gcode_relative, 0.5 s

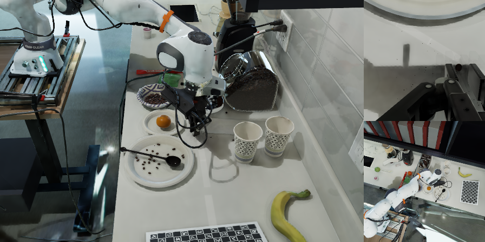R 615 -500 27, -1 -3 -100, -53 85 -2, 20. Camera 505 -1374 808, 6 76 -64, 100 -7 0

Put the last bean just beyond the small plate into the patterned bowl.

G91 G1 X-0.3 Y0.1 Z0.5 A0.0 B0.1 C-0.1 S20.0
